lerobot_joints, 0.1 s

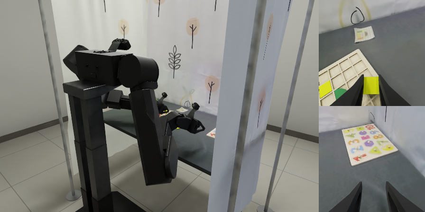R joints 13 25 21 -125 -1 -53 48, 332 -300 114, 82 -34 -45, -39 -92 0, 38. L joints 36 -23 -67 87 36 41 -30, 540 83 49, 85 -16 -51, -26 -95 -14, 23. Camera -559 -776 589, 72 60 -34, 64 -77 0
{"right_j1.pos": 12.6, "right_j2.pos": 25.3, "right_j3.pos": 21.1, "right_j4.pos": -125.5, "right_j5.pos": -1.3, "right_j6.pos": -52.6, "right_j7.pos": 48.1, "right_grip.pos": 38, "left_j1.pos": 36.3, "left_j2.pos": -22.8, "left_j3.pos": -67.2, "left_j4.pos": 86.9, "left_j5.pos": 36.4, "left_j6.pos": 41.1, "left_j7.pos": -30.2, "left_grip.pos": 23}

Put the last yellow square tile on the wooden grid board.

{"right_j1.pos": 12.6, "right_j2.pos": 25.3, "right_j3.pos": 21.1, "right_j4.pos": -125.5, "right_j5.pos": -1.3, "right_j6.pos": -52.6, "right_j7.pos": 48.1, "right_grip.pos": 38, "left_j1.pos": 34.5, "left_j2.pos": -24.0, "left_j3.pos": -65.4, "left_j4.pos": 87.5, "left_j5.pos": 35.6, "left_j6.pos": 46.9, "left_j7.pos": -30.7, "left_grip.pos": 17}
